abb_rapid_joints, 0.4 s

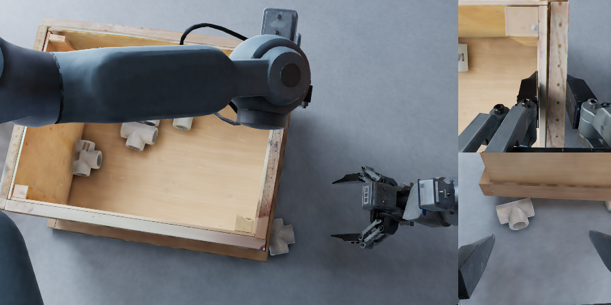R joints -65 51 2 84 -3 5 -58, 306 -116 114, 4 72 -69, 100 -6 0, 89. L joints 157 69 -95 -95 -150 11 -53, 463 -21 265, 23 -14 -96, -15 -98 10, 20. Camera 131 63 1330, 22 0 -98, 0 -100 0
T_ROB_R: MoveAbsJ [-64.6,51.0,2.3,83.5,-3.3,4.7,-58.1], vmax, fine, tool0;
T_ROB_R: g_MoveTo 88.6;
T_ROB_L: MoveAbsJ [156.7,68.6,-94.6,-95.3,-150.3,11.3,-52.7], vmax, fine, tool0;
T_ROB_L: g_MoveTo 20.4;

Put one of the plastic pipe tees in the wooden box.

T_ROB_R: g_MoveTo 88.3;
T_ROB_L: MoveAbsJ [155.4,65.5,-94.9,-97.0,-150.6,12.9,-51.2], vmax, fine, tool0;
T_ROB_L: g_MoveTo 0.0;
